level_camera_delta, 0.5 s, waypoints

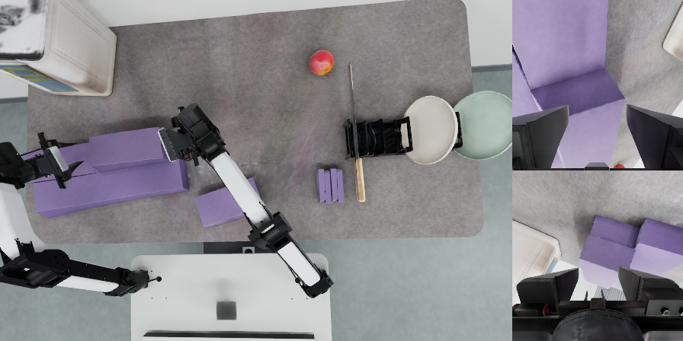R -332 908 161, -74 67 11, 17 34 -93, 55. L -653 913 117, 35 84 42, -14 -40 91, 54. Camera 1059, -10 99 7, 99 10 0

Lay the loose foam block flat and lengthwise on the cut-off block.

R483510502499500499501 L500500500500500500501
